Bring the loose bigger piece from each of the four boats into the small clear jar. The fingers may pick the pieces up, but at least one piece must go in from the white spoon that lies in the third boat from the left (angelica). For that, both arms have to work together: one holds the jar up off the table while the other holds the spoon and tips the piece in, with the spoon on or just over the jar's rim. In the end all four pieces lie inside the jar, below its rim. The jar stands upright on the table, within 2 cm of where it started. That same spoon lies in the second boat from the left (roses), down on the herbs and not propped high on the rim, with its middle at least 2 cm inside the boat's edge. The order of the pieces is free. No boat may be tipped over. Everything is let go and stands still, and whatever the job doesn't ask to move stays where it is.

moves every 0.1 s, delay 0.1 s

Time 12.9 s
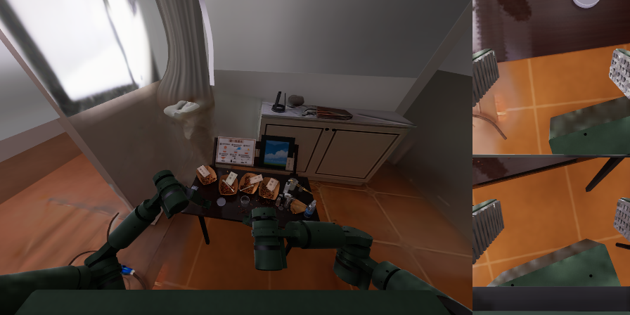C540 R531667330515593534592500462086e586616295 L458667359511593535595500470086e405631288 E500539

B518492505
B518492505
B517492505
B517492505
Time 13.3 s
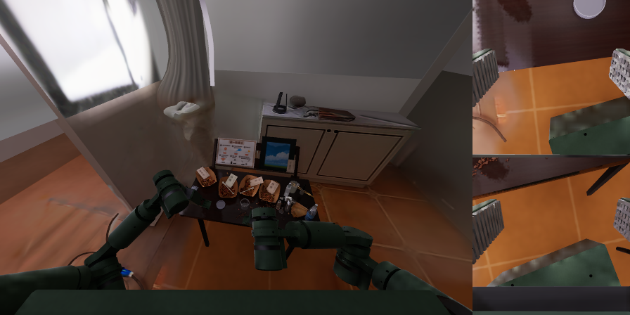C539 R528664330514593534593500462086e584613296 L456664359511593536596500470086e403628287 E500539

B517492505
B518491505
B518491505
B518491505
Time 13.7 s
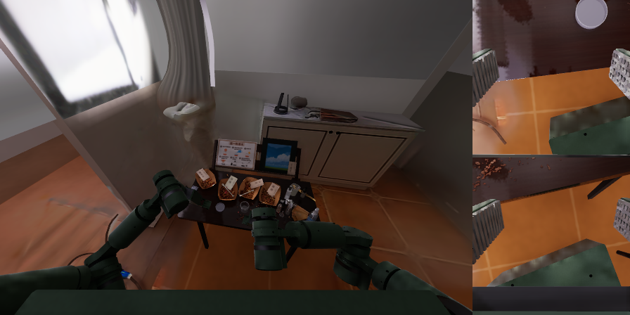C539 R526665331514593534593500463086e582613298 L453665360511593536596500471086e401629288 E500539

B518492504
B518492504
B518492505
B518492505
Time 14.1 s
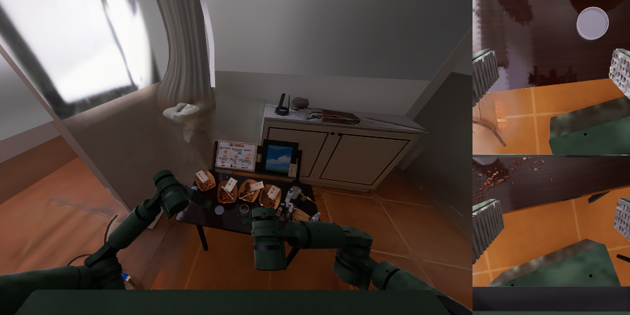C539 R533666329514593534593500463086e588614296 L460666358511593536596500471086e408630285 E500539

B518491505
B517491505
B517491505
B517492505
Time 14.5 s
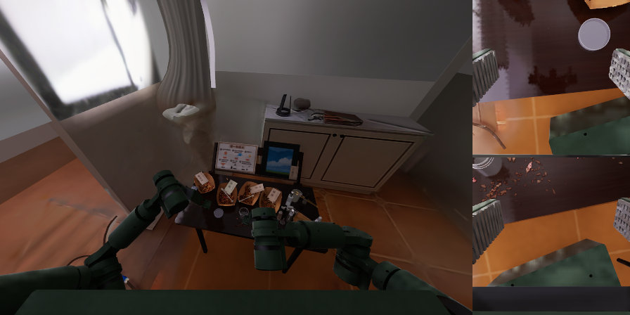C539 R531667329514593534593500464086e587615296 L458667357510593536596500472086e406631285 E500539

B518492505
B518492505
B518492505
B518492505
